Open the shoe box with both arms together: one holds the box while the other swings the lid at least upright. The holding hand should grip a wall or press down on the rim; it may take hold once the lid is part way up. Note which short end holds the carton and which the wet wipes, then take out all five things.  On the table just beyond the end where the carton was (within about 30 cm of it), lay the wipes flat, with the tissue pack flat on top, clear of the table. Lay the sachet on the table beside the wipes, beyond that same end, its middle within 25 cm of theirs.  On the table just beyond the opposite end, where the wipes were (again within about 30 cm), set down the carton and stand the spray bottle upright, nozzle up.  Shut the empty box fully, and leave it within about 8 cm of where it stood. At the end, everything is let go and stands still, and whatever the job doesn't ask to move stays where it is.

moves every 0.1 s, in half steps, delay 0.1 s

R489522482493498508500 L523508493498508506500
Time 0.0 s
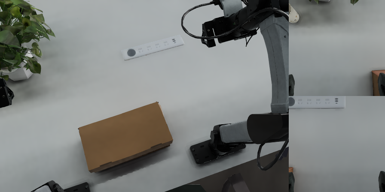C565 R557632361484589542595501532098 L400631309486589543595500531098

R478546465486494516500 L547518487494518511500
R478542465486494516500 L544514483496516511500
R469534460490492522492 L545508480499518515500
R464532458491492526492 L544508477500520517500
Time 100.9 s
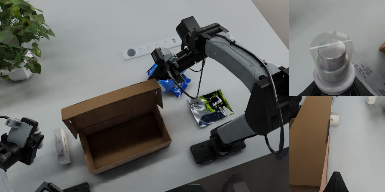C565 R505654334417545468463497593000 L413676297519571568593508465030

R531506424499502478500 L469514529544494483500
R533510423502502477500 L471518528546494482500
R536518421502504475500 L473518529550492483500
R532522431501504479500 L480518523546492484500
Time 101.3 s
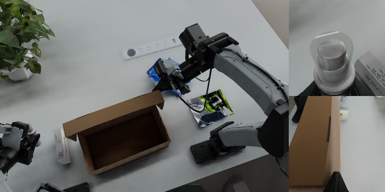C565 R509654323421552469462498592000 L407682299519560578597503474030

R532530431502504477500 L488518521543494487500
R533542435503506473500 L490516522542494489500
R530544445502506475500 L496516518536496489500
R529550453508508477500 L499516515529498491500
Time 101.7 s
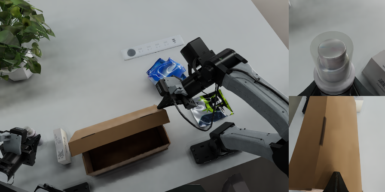C565 R513657311427560468460500592000 L405689300518549585598499480030

R527560459510508476500 L499512515524502498500
R522556467509508480500 L502510511522502497500
R516558478513508481500 L507508509518502496500
R512564483517510482500 L508504507518502496500
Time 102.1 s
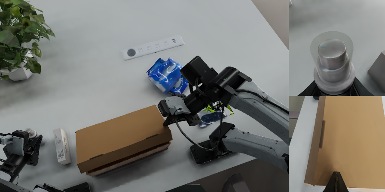C565 R518666301435568468459505591000 L404693301517545588598500481030

R508554490515510486500 L509500505515502494500
R504550499517510489500 L514500503513502492514
R496546511517512493500 L515502501509502493500
R495548513515510493500 L515502499510502491513
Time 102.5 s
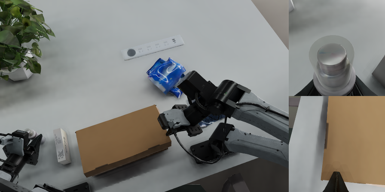C565 R521675296442575469460506591000 L403694302517542589598502481039

R494542513516510497500 L517500500510502491505
R489528519516510501500 L517498500510502491517
R489524519516508503500 L515494501509502493515
R488490521513508506500 L506488487506502494509
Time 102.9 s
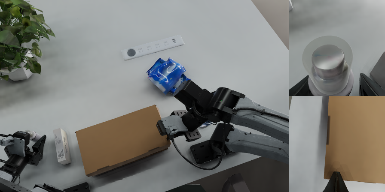C565 R522682294447580471461507592000 L404694302518540590598501480058

R489462519513506506500 L498484474504500495500
R486434529511506506518 L497480461
R483408536511506506518 L498474457
R489420532509504505512 L510476465501508498500
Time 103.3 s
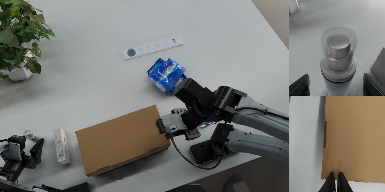C565 R520676296444579474462503592012 L401692298514539591599501484063

R490434547506502500540 L520460467492510497500
R488436559504500499540 L526440469486510497500
R487446549504498501524 L518434472483508500500
R493464521504494506500 L523448476480508497500
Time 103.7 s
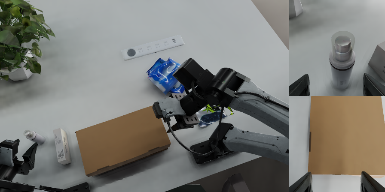C565 R517666305444580478466502594058 L399686293514541590599504483063

R504482495502492505500 L532470481480508491500
R505482493502494505500 L529480483481506489500
R501482498504496508500 L522480486482504492500
R497480501506498508500 L515480486485504495500
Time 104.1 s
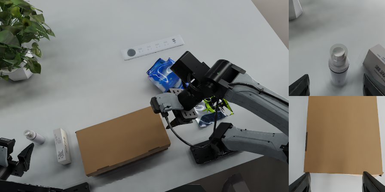C565 R517665306446581476464503593060 L400680291515546587598502482063

R497482501504500508500 L513480487484504497500
R497486501504500506500 L515480488484502497500
R499492502 L514482490486502497500
L513486492489502496500
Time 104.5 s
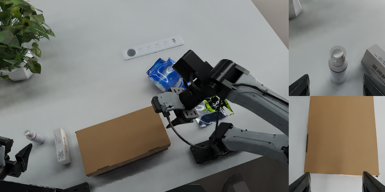C565 R517663306444579477463500593060 L400678290515550586598503481063

L513494492490502492500
L513496494492502493500
L513496494492502493500
L510496495492502493500
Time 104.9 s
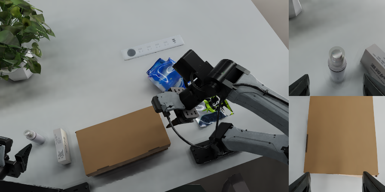C565 R517663306444579477463500593060 L400677290515551585598503481063

L510496495493502495500
L508498496495502496500
L507498498
hold
